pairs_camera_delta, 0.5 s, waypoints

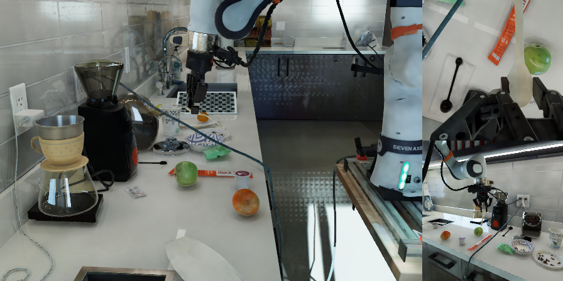R -52 -93 1233, -15 93 33, 29 36 -89, 33. Camera 490, 0 -96 -30

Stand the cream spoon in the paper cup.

position x=-13 y=-112 z=+188 rotation rx=+0.0 ry=+25.8 rz=+29.3 grip=-33
